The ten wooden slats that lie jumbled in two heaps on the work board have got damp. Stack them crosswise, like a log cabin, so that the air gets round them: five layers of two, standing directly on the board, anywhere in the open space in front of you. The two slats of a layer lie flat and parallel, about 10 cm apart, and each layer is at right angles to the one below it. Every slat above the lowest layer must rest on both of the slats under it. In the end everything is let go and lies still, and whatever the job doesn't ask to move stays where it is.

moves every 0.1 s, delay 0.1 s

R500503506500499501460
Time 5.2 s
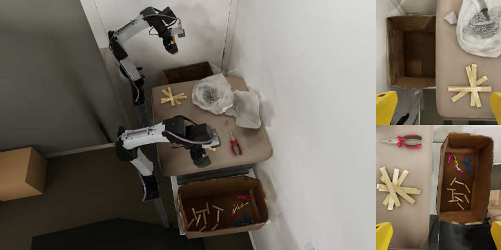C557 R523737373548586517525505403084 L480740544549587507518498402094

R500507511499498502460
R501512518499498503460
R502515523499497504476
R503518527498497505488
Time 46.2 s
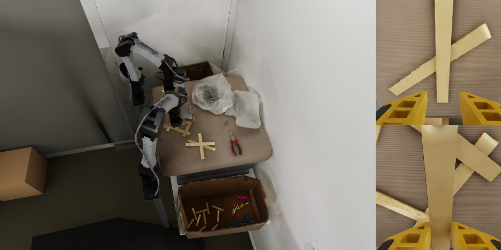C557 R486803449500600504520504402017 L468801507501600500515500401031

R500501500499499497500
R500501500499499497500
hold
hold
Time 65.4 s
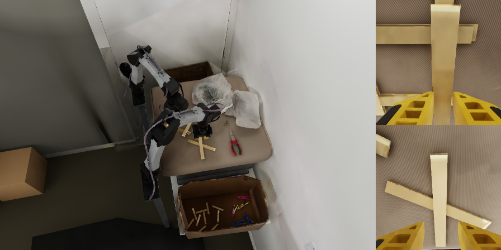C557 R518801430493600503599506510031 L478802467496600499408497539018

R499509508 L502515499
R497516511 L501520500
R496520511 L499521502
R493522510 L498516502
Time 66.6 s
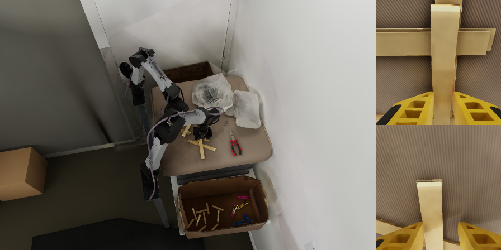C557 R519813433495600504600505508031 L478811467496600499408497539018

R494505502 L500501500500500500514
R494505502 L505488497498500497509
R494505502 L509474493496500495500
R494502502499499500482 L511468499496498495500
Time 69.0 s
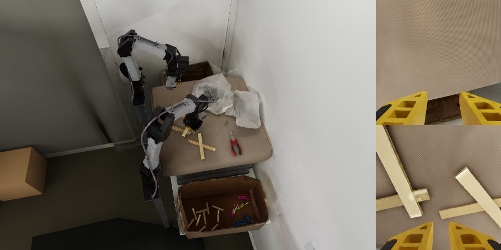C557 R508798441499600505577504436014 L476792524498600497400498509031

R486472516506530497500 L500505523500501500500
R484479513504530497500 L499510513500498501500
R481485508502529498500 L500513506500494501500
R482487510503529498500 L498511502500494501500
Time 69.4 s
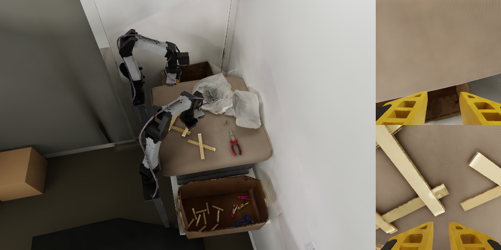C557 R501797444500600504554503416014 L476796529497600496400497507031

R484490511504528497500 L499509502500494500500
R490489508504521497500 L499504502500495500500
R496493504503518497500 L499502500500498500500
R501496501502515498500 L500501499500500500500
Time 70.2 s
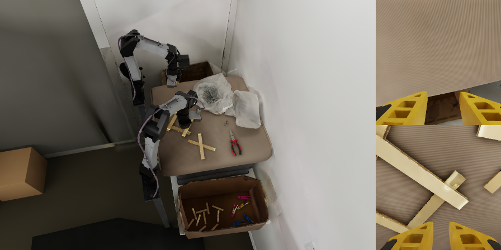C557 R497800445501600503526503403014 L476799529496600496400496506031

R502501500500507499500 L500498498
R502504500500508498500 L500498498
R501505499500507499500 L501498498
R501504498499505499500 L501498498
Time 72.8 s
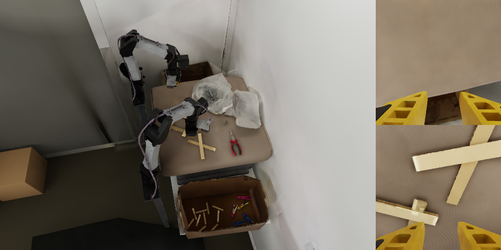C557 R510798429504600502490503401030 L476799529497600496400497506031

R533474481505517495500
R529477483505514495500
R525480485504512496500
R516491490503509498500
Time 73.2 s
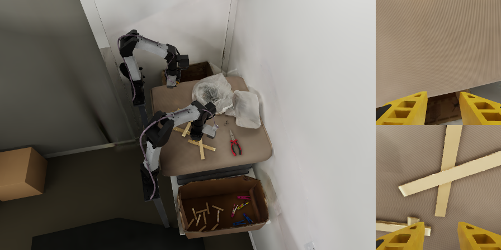C557 R518795421505600502474504404030 L476799529497600496400497506031

R510499495502508498500
R504505497501506500500
R501509496500506501500
R500512495499505502500
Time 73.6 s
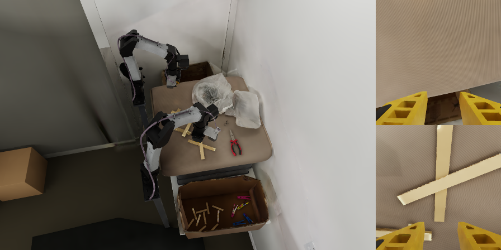C557 R519796420506600502469504405030 L476799529497600496400497506031

R501510495499504502500
R501510496499504502500
R502511496499505501500
R500511499500503501500
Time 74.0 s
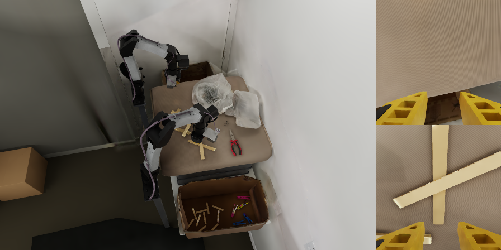C557 R518798420505600502467504406030 L476799529497600496400497506031

R498510500
R497508501499500502500
R498506500
R499505500
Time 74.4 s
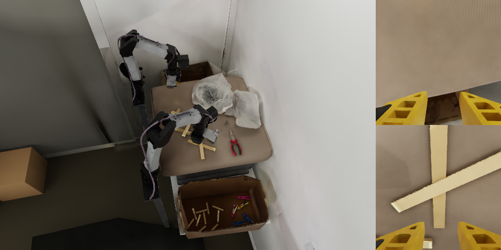C557 R518800420505600502466503406031 L476799529497600496400497506031

R499504500
R499503500
R500502500
R500501501
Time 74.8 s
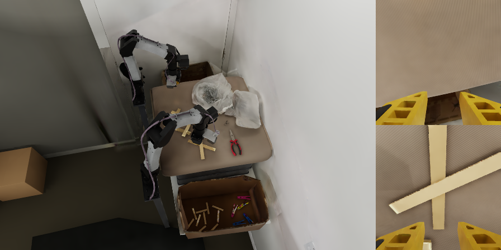C557 R518801420504600501466502406031 L476799529497600496400497506031

hold
hold
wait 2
R503499497501493500500
R506500493501486500500
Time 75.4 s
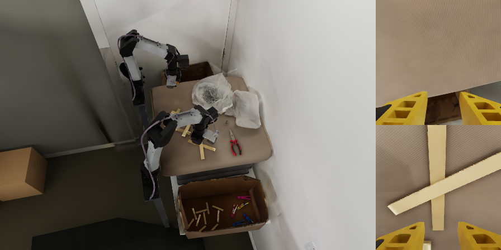C557 R518801420504600501466502406031 L476799529497600496400497506031

R506501492501479500500
R505501492501475500500
R504502492501474500500
R504503493501473500500
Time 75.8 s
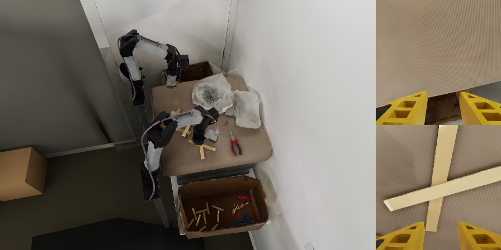C557 R519801420504600502487503401031 L476799529497600496400497506031

R503503492500473500500
R502503492500474500500
R502504491500473500500
R503504491500472500500
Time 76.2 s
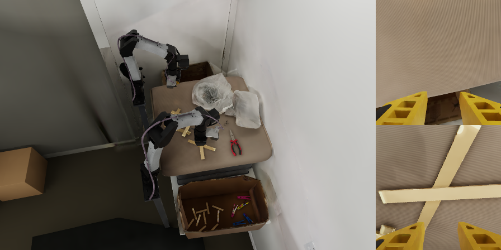C557 R520802420503600503512503401031 L476799529497600496400497506031

R503503490500471500500
R503503491500471500500
R503503491500472500500
R503503491501472500500
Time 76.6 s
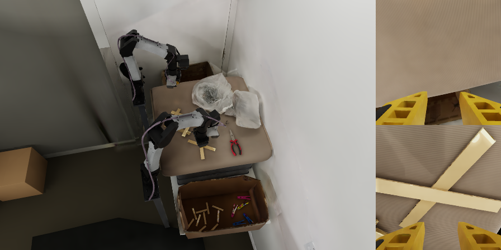C557 R521803420501600504539504408031 L476799529497600496400497506031

R503504491500472500500
R502504491500471500500
R503503491501471500500
R503504490500472500500
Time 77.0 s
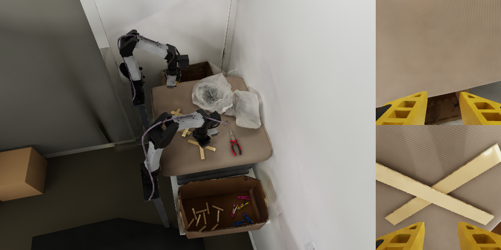C557 R521804419499600505562504422031 L476799529497600496400497506031

R503504491500472500500
R502504492500472500500
R502504491500471500500
R502505490500471500500
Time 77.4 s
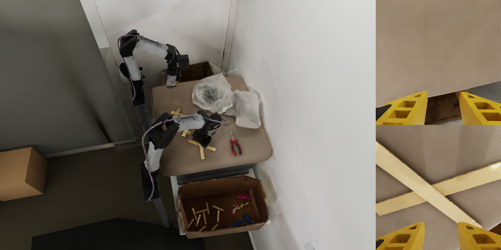C557 R521805419498600505582505444031 L476799529497600496400497506031

R503505490500471500500
R503505490500471500500
R503505490500471500500
R502506490500471501500
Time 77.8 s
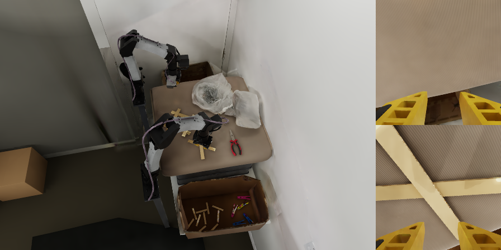C557 R521806418496600505595505468031 L476799529497600496400497506031

R502507490500470501500
R502508490500470500500
R501515490500470501500
R500520490499470501500
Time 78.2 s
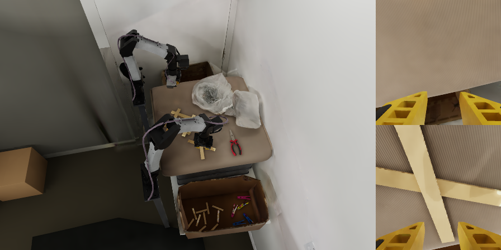C557 R520808417496600505600505493031 L476799529497600496400497506031

R499521491499479501500
R498519492499487502500
R497513496499494501500
R496509499
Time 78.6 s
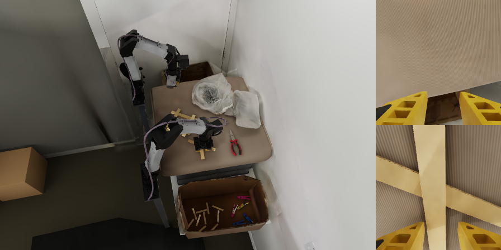C557 R520813417495600504599505509031 L476799529497600496400497506031

R496506499
R497505497
R497504497
R497504497
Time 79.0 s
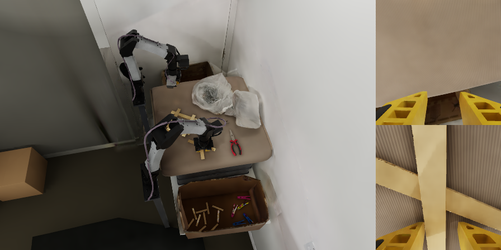C557 R520814417495600504599505509031 L476799529497600496400497506031

R497504497
R497505497
R497501498499500501482
R497498498499500501482
R499492499500500500491
R504487503502500498500
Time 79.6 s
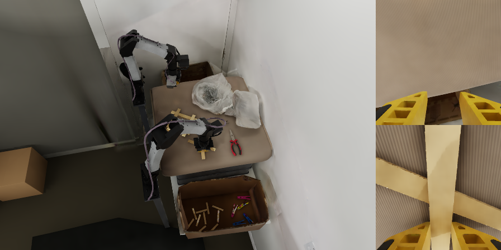C557 R520814416495600503599505509017 L476799529497600496400497506031

R504487503502500498500
R505487503502500497500
R506487504502500497506
R506487504503500497500
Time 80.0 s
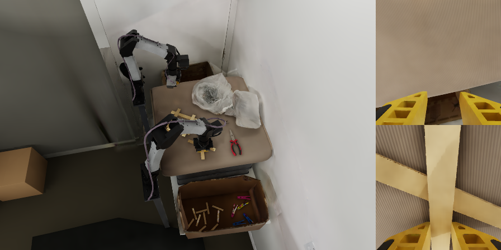C557 R519814416494600503599506509017 L476799529497600496400497506031

R506487504503500497500
R507487505503500496500
R507488505503500496500
R506490504502500497500
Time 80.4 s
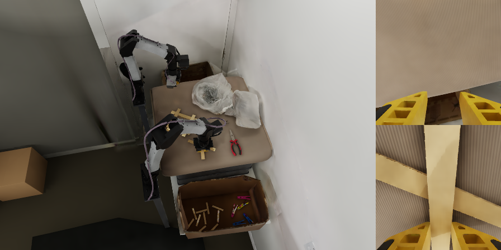C557 R520812417495600504599504509017 L476799529497600496400497506031

R503494502
R501498501
hold
hold
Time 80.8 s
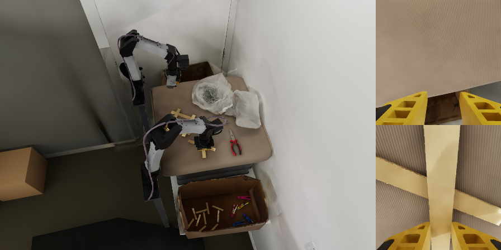C557 R521810417497600504600503509017 L476799529497600496400497506031

R500488504501503499500
R500476507502507498500
R495471513503514497500
R490473518503520497500
R482480519503524500500
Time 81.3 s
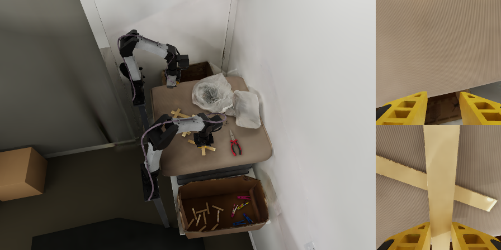C557 R520802420499600506600501500017 L476799529497600496400497506031

R480485519502527501500
R480488519502529501500
R480488521502530501500
R480490520502531501500
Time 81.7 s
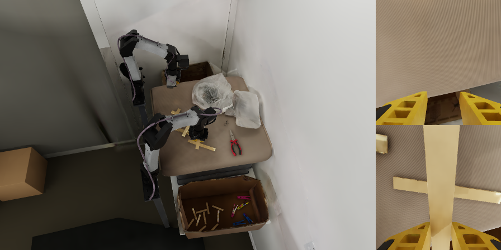C557 R513797427500600508596502473017 L476799529497600496400497506031

R480491521502531501500
R480492520502531501500
R480492520502531501500
R480493520502531501500
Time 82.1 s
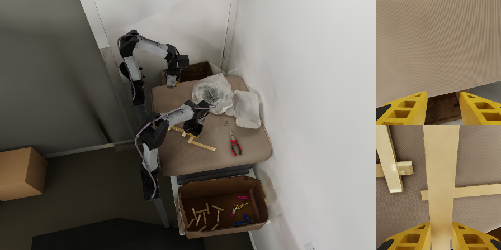C557 R507794433502600508586503449017 L476799529497600496400497506031

R480493521502531501500
R479500520500530502500
R479506519499530503500
R479507519499531503500
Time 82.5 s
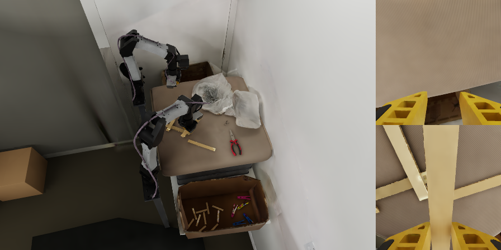C557 R501792439504599509569504428017 L476799529497600496400497506031

R478507519498531504500
R478507520498531504500
R478509521498531504500
R477510521498531503500
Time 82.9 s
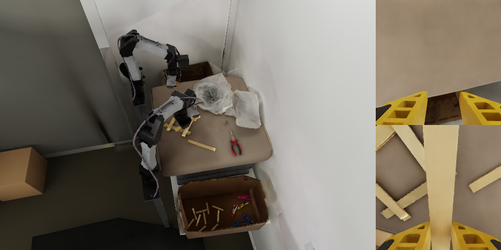C557 R494791444504599510547507412017 L476799529497600496400497506031

R477510521497530503500
R476511520497530503500
R477513521497531503500
R479514519497528503500
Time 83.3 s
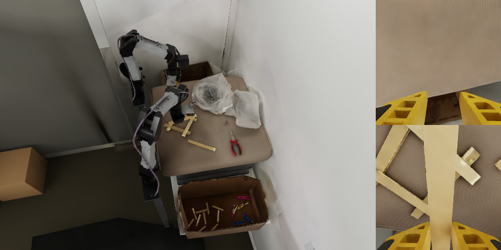C557 R486791451505599509522508403017 L476799529497600496400497506031

R482515516497526502500
R489515509497518502500
R494519502496516502500
R498523498495515502500
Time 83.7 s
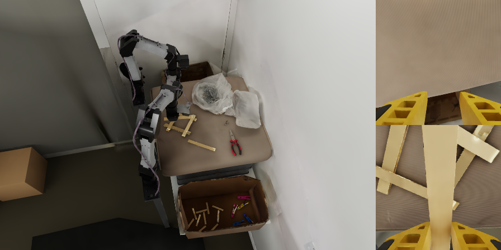C557 R482791453505600508506508400017 L476799529497600496400497506031

R498526495494514502500
R497528494494512502500
R496529491493510502500
R496528490493507502500
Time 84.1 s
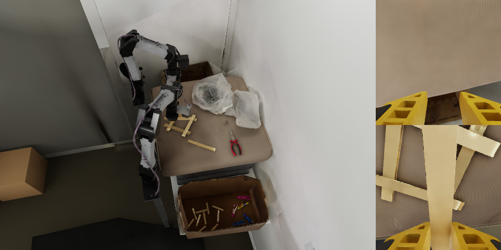C557 R483793453506600508493509401017 L476799529497600496400497506031

R496528491493507502500
R497528491493508502500
R497528492493507502500
R496528491493505502500
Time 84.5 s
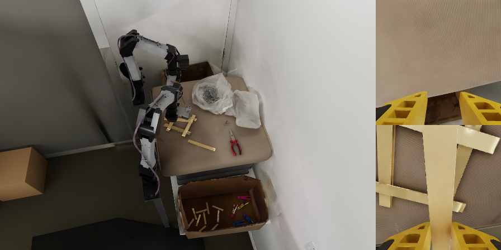C557 R482795452506600508487508401017 L476799529497600496400497506031

R496525491493503502500
R496523491493501502500
R497522492494501501500
R497522492494500501500
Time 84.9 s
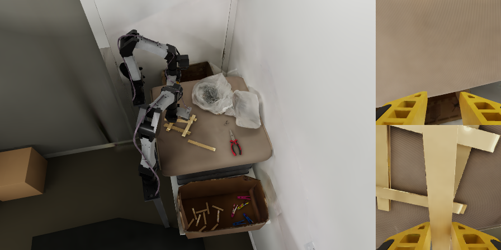C557 R482796452506600507485508401017 L476799529497600496400497506031

R497521491493500502500
R496520491493500502500
R497517493494500501500
R498510495497500500500
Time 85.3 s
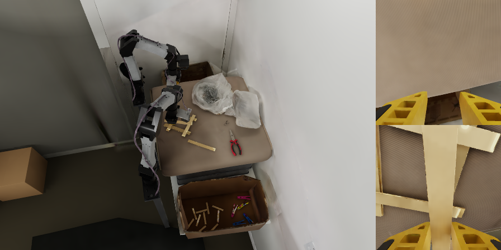C557 R482801450504600503485503401017 L476799529497600496400497506031

R500504498
hold
hold
hold
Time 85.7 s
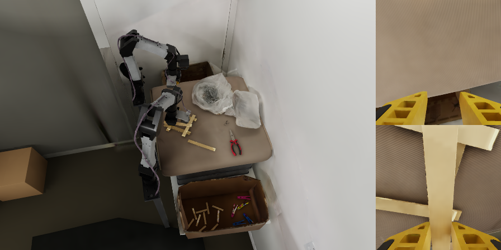C557 R481802450504600502485502401017 L476799529497600496400497506031

R502502500501507502500
R502504500501514505500
R501509499501521507500
R500515500501525507500
R500518498501520506500
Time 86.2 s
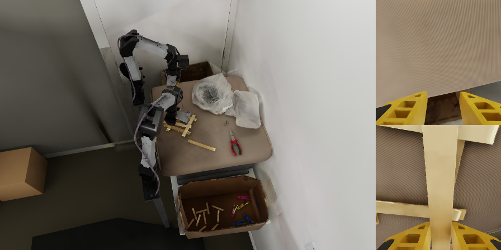C557 R481805450502600504468504405017 L476799529497600496400497506031

R499519497500513505500
R499515497499506502500
R500513498498502500500
R501508498
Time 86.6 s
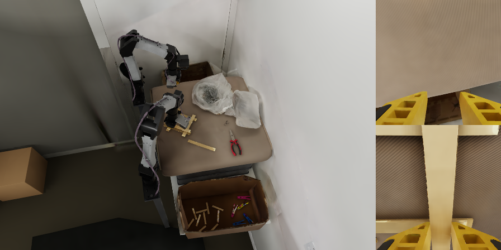C557 R480810449501600503462503407017 L476799529497600496400497506031

R502505498
R502502498
R502502499
R502502498
R502502498
R502502499500501500514
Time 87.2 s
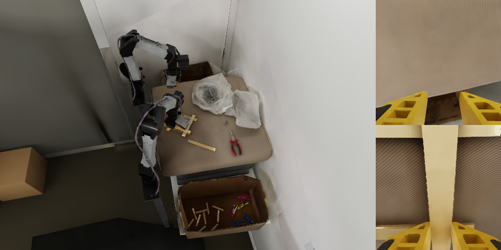C557 R480810449501600502462503408020 L476799529497600496400497506031

R502502499500501500514
R504488504503500499509
R505474510506500498500
R511468508506499497500
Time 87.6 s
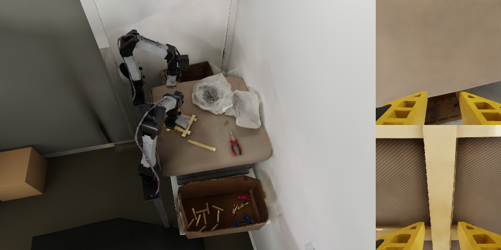C557 R480810449501600502462502408031 L476799529497600496400497506031

R516463507507499497500
R521460503507499496500
R524459499507498496500
R527459495507497496500
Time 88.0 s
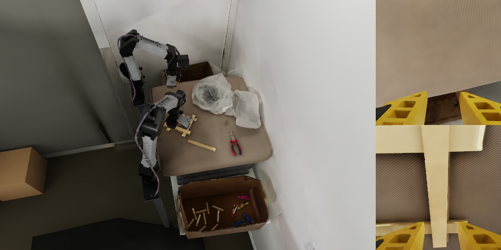C557 R484805447501600501461501408031 L476799529497600496400497506031

R530460492507497496500
R533463490507496495500
R534465488507496495500
R535468487506495495500
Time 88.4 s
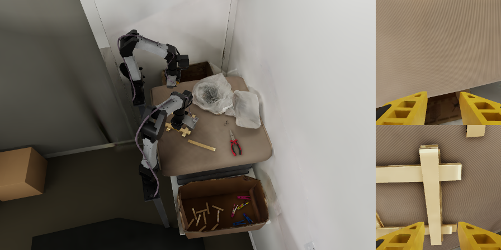C557 R493799441502600501460502408031 L476799529497600496400497506031

R535470486506495495500
R536472486506495494500
R535472484506495494500
R535479484504495495500
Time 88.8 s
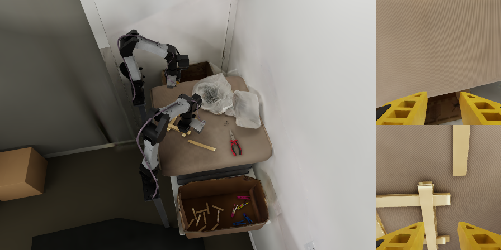C557 R504796432502600502460502408031 L476799529497600496400497506031

R536485483502495497500
R536486483502495497500
R536488483502495497500
R533492483502494497500
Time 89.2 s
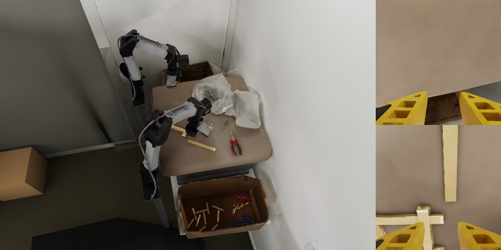C557 R513795426503600502460503408031 L476799529497600496400497506031

R532493484502494497500
R530494489502495496500
R529494493503495495500
R518499496502496497500
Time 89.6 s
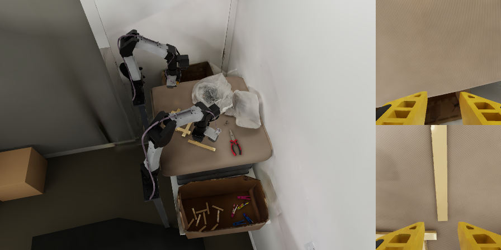C557 R521796419503600501462502408031 L476799529497600496400497506031

R510503498501496498500
R503505499500497499500
R499507498500497501500
R497507497
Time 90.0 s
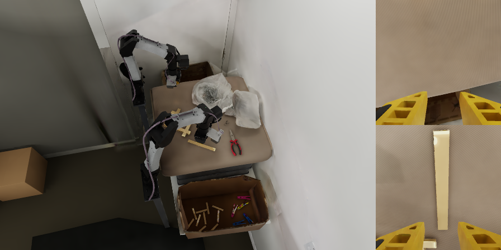C557 R522798419505600502464503407031 L476799529497600496400497506031

R499507498
R500507499
R499506501
R497505504500499500500
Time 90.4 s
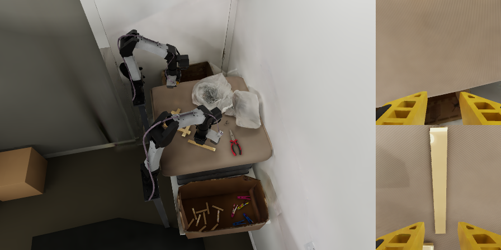C557 R522800418504600501464503407031 L476799529497600496400497506031

R496503505
R498502503
R498500503
R498500503
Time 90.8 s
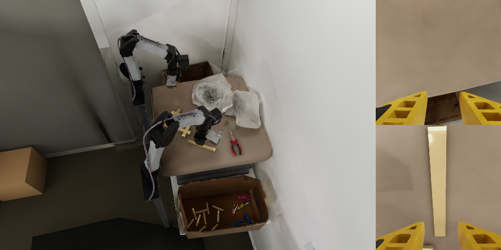C557 R522801418504600501464502407031 L476799529497600496400497506031

R498500503
R498499503
R499499503
R500499502
hold
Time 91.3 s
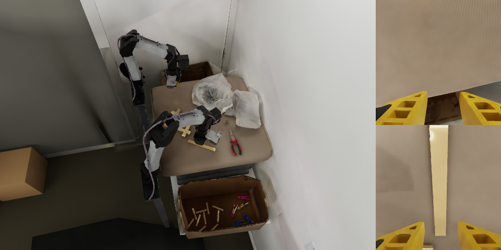C557 R521801419504600501464502407031 L476799529497600496400497506031

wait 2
R498507502
R497514503
R494523501
R493529499
